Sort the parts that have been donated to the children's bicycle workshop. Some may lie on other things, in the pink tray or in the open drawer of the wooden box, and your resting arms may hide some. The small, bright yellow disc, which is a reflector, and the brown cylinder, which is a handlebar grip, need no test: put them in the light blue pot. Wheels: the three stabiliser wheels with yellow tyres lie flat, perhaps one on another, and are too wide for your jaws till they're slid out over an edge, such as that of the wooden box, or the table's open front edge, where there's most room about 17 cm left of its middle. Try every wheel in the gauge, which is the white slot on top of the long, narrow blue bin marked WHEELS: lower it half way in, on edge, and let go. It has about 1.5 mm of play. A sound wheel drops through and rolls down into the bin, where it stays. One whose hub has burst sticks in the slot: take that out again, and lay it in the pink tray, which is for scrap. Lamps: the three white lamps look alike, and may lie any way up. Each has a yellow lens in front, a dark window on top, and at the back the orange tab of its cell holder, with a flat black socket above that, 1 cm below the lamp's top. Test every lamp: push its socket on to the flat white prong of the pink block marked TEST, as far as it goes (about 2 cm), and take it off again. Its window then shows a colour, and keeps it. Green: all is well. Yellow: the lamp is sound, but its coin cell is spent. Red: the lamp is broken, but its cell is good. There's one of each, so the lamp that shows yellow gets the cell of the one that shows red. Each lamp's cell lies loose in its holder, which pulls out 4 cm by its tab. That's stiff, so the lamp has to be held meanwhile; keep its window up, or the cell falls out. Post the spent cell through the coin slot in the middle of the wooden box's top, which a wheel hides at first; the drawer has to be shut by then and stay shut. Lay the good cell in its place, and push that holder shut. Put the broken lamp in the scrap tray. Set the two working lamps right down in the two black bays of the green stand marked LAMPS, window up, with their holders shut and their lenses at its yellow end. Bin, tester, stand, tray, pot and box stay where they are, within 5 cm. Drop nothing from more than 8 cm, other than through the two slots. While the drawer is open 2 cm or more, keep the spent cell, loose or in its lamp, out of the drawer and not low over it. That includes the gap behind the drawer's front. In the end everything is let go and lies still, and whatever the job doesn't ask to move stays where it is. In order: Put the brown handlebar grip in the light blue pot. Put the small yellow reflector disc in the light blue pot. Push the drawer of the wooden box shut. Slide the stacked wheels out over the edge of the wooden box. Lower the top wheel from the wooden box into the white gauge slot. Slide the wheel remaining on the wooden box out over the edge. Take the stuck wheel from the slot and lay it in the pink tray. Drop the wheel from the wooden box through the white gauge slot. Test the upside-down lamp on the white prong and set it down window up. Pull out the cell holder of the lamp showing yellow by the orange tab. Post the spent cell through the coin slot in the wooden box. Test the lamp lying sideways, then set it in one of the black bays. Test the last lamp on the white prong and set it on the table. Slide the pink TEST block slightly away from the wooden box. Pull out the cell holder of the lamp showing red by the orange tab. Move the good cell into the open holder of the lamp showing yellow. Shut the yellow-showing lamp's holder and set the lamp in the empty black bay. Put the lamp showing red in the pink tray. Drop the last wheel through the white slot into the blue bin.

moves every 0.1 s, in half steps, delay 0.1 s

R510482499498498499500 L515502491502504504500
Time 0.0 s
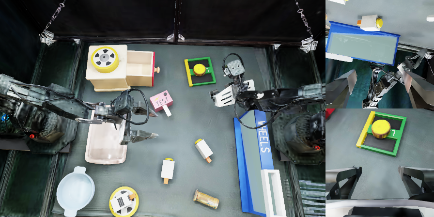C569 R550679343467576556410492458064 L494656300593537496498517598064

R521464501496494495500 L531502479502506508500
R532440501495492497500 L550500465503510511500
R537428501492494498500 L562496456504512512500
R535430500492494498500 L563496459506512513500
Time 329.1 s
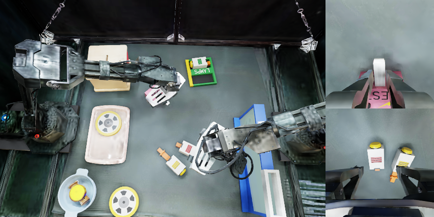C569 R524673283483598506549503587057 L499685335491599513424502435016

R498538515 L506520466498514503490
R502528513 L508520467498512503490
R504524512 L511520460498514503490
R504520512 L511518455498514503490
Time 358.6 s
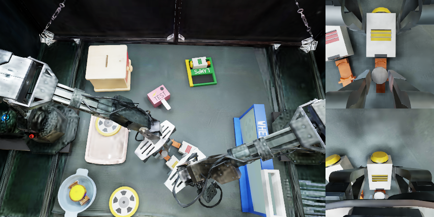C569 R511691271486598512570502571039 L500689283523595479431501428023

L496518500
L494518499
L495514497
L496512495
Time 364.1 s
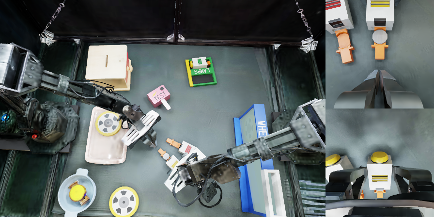C569 R511691271486598512570502571039 L490691291537586466431501427000

L505506496
L505502496
L505500496
L505500496
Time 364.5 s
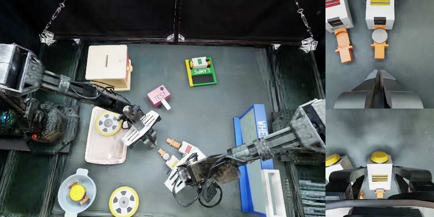C569 R511691271486598512570502571039 L490692291537587466431500427000

L505500496
L505500496
L505500496
L503502495
L505500496
L504498498
L505496496
L505496496
L505496496
L505496496
L507496497
L504498498
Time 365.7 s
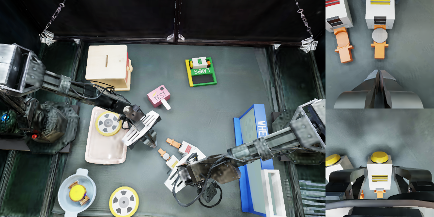C569 R511691271486598512570502571039 L490692291537587466431500427000

hold
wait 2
L506500494
L511500490
L511498490
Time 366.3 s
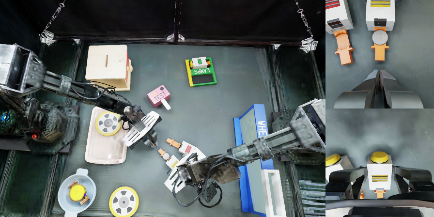C569 R511691271486598512570502571039 L491692290537586466431500427000

L511498490
L511500490
R499500497 L511500490
L511500490
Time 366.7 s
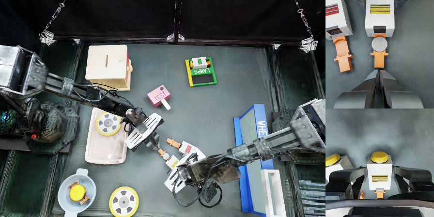C569 R511691271486598512570502571039 L493692289537586466431500427000

L512500491
L512500491
L513498489
L515498488
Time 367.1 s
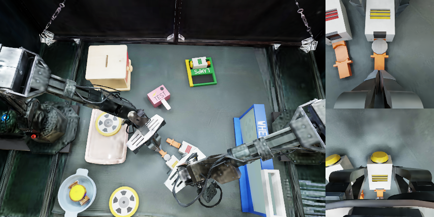C569 R511691271486598512570502571039 L494692287537587466431500427000

L512498488
L513498489
L515498488
L513498489
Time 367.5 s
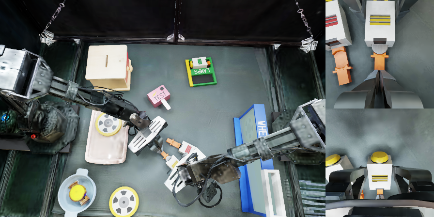C569 R511691271486598512570502571039 L496692286536587466431500427000

L512498488
R501500498 L513498487
L512498488
L515498488
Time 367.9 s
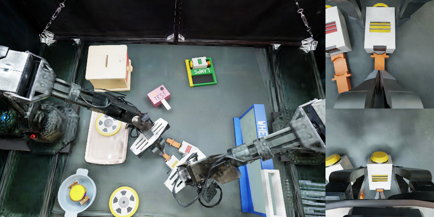C569 R511691271486598512571502571039 L498692284536587466431500427000

L515498488
L512498488
L507498493
L500500500
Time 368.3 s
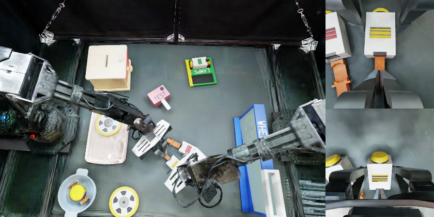C569 R511691271486598512571501571039 L500692283536587466431500427000

L500500500
hold
hold
L487492506502498501514
